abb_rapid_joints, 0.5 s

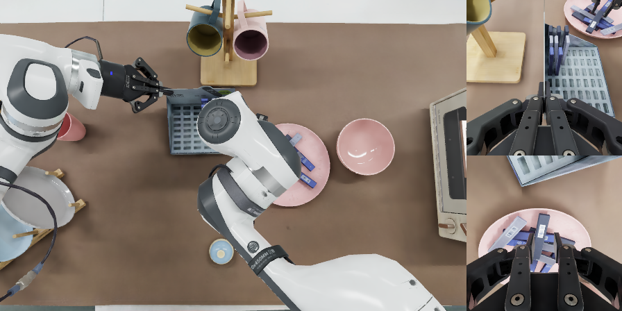R joints 40 27 -7 -90 -10 110 -29, 551 -67 90, 2 -24 -97, 93 -34 11, 28. L joints -1 29 -12 -91 -52 117 108, 683 157 131, 1 -77 -63, -100 -1 0, 3. Camera 439 -1 854, 12 0 -99, -1 -100 0
T_ROB_R: MoveAbsJ [40.3,26.6,-6.7,-90.4,-10.5,109.6,-28.9], vmax, fine, tool0;
T_ROB_R: g_MoveTo 27.6;
T_ROB_L: MoveAbsJ [-1.2,29.4,-12.1,-91.2,-52.0,116.7,108.0], vmax, fine, tool0;
T_ROB_L: g_MoveTo 3.2;

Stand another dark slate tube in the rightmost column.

T_ROB_R: MoveAbsJ [40.2,31.6,-8.2,-87.4,-8.3,106.2,-20.1], vmax, fine, tool0;
T_ROB_R: g_MoveTo 27.0;
T_ROB_L: MoveAbsJ [-1.2,29.8,-11.8,-90.7,-51.1,116.0,107.6], vmax, fine, tool0;
T_ROB_L: g_MoveTo 0.1;
